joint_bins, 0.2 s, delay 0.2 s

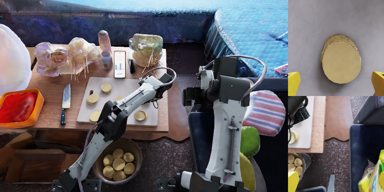R joints -13 77 97 -84 -5 -11, 272 -276 326, 45 -2 -89, -1 -100 2, 94. L joints -43 150 139 -68 -26 -64, 449 -83 67, 43 22 -88, 42 -91 -2, 85. Camera -85 -40 880, 56 -3 -83, -1 -100 3

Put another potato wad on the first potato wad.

128 128 128 128 128 128 255 128 127 125 129 127 127 230
